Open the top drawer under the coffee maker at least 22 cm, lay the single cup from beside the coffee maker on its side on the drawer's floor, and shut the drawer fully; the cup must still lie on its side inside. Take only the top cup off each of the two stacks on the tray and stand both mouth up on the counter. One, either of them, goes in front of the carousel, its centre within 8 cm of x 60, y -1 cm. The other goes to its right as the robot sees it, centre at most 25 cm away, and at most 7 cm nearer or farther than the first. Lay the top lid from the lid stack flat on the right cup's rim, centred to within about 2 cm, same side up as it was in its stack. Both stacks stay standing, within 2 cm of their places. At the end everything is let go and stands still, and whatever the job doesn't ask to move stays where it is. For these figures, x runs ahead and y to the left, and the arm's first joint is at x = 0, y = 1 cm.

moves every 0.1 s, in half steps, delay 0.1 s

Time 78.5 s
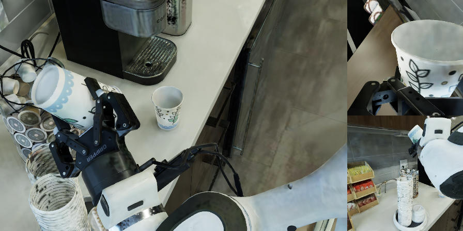C550 R462617364453474584428567481074e608611332

R550566547527498448490
R546568546527498448490
R544570546527498448490
R544570544527498450490
R544568544527498450490
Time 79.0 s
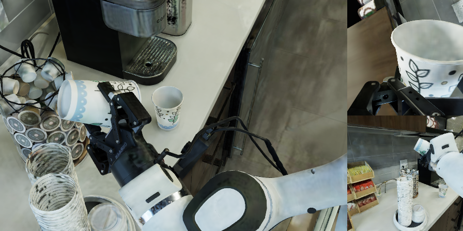C550 R467629372445480581455589492074e618613332

R542568544527498450490
R542568544527498448490
R542570544525498448490
R542570544525498450490
R540572546525498450490
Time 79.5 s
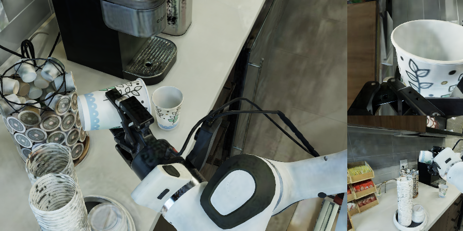C550 R471642380439487578487599506074e623615331

R538574548525498450490
R534580549525498450490
R532582549525498450490
R528586549525498450490
R524588550524498452490
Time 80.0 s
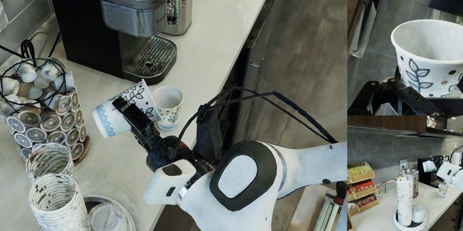C550 R474656388436497577519596521074e625615331

R519568538517498465490
R512572539515500465490
R508576541515500463490
R507568535513498467490
R504576541513498467490
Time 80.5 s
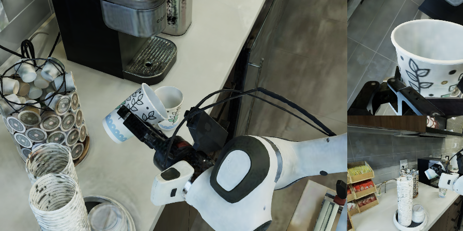C550 R476669396436503577542585532074e621614331

R504582545515498465490
R505574539513498469490
R502580542513498467490
R502584544515498463490
R500576542513498467490
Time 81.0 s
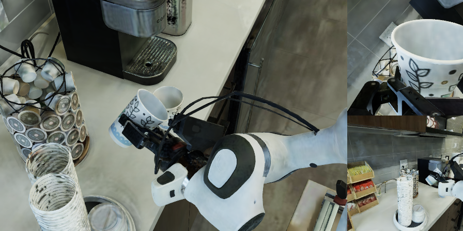C550 R477680402437509577557572539074e614612332

R498580544513500465490
R494582548515500465490
R492572543515498469490
R489576549515498467490
R491578551517500465490
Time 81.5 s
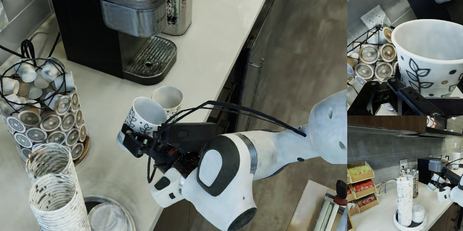C550 R477696409439517577573551546074e602610337

R492568547517500471490
R491574549517500469490
R489578551519500468490
R491570549517500469490
R489574551517500469490
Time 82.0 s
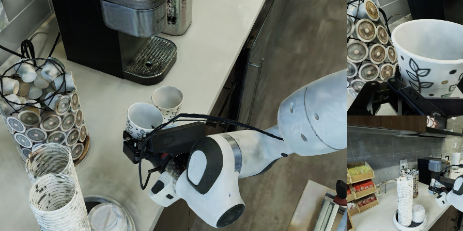C550 R477708416443522579581531550074e591610342

R489578551519498468490
R492570547517498471490
R492570541514498475490
R493564533512500481490
R493554528511500485490
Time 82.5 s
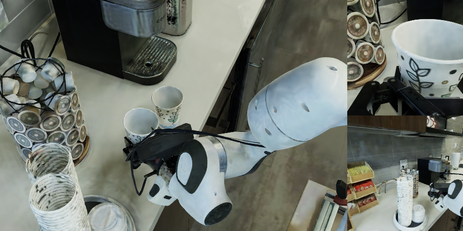C550 R476723424448527581585507552074e577612350

R494542522509500491490
R495534516506498497490
R497528512
R499522510
R499520508
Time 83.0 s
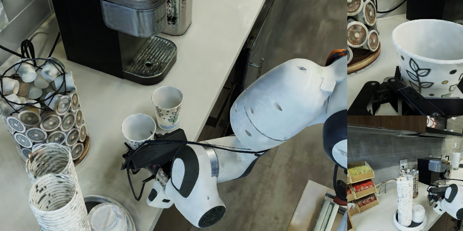C550 R475732427449528581585499553074e570615354

R499518506
R500516504501500506490
R500516504501500506490
R498510502501500508490
R498504502501500508490
